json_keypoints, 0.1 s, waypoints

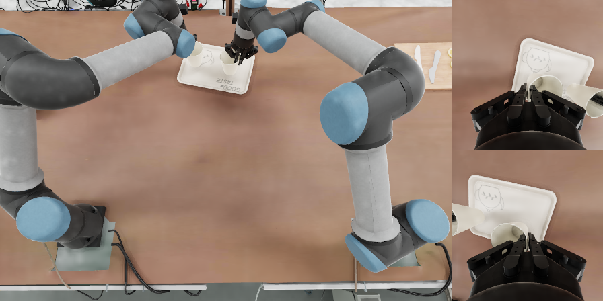R 628 -24 110, 0 14 -99, 1 -99 -14, 6. L 671 187 111, 0 -14 -99, 2 -99 14, 6. Camera -86 10 998, 35 1 -94, 0 -100 -1
{"right": {"points": [628.4, -40.8, 229.1, 627.6, -11.2, 112.1, 628.0, -37.0, 108.5]}, "left": {"points": [670.5, 203.7, 229.9, 670.7, 174.1, 112.9, 670.3, 200.1, 109.2]}}

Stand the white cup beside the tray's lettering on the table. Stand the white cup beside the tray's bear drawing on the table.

{"right": {"points": [628.6, -40.4, 230.7, 627.8, -13.3, 113.4, 628.1, -33.5, 110.5]}, "left": {"points": [671.3, 204.1, 231.0, 671.5, 176.9, 113.7, 671.2, 196.8, 110.8]}}
